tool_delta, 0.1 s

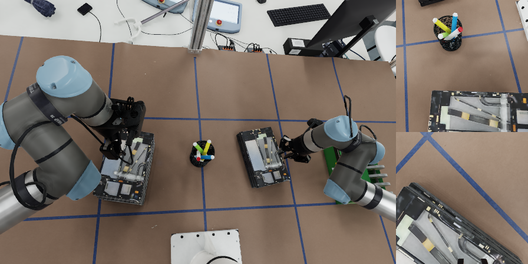R 504 870 279, -7 100 3, 76 7 -64, 24. L -95 684 238, 26 97 -3, -12 0 -99, 88. Camera 980, 16 92 37, 99 -17 0

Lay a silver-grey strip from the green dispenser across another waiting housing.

R558595496496503548501 L500500500
